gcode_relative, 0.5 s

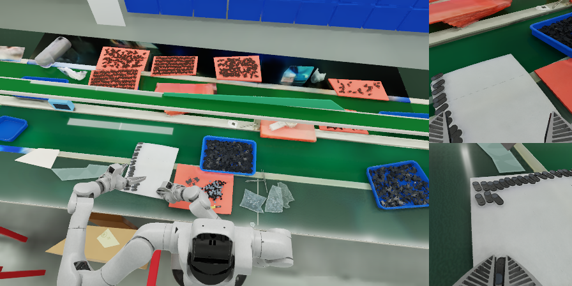R 311 318 30, 23 69 -68, 95 -30 1, 9. L 368 436 151, 63 -36 -69, -49 -87 0, 119. Camera -132 5 1424, 49 2 -87, 8 -100 3

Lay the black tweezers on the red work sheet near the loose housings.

T1 G91 G1 X0.0 Y0.1 Z-0.2 A0.1 B-0.1 C0.1 S27.8
